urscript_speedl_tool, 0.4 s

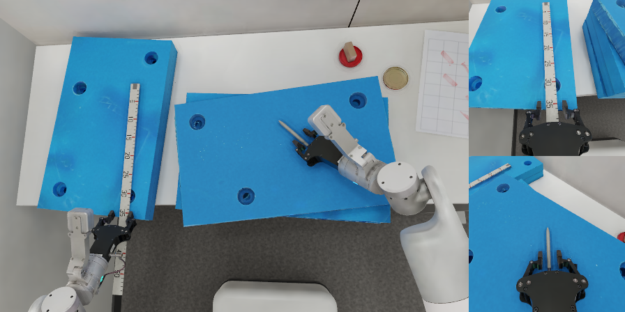R 79 746 183, -55 65 52, 68 0 73, 29. L -375 807 8, 2 71 70, 100 0 -4, 43. Camera 894, -11 98 19, 99 11 0

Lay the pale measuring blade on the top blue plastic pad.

speedl(in_tool([-0.009, -0.001, 0.009, 0.00, 0.01, 0.00]), a=5) # right
rq_move(152) # right
speedl(in_tool([-0.010, 0.001, 0.012, 0.00, 0.00, 0.00]), a=5) # left
rq_move(104) # left
